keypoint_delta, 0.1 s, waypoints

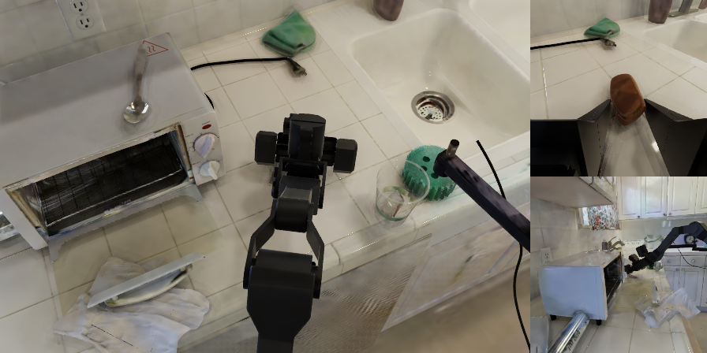R 66 782 626, 10 49 87, 99 2 -13, 37. Camera 808, -2 82 57, 100 2 0

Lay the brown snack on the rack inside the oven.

R479469452504498501494498502
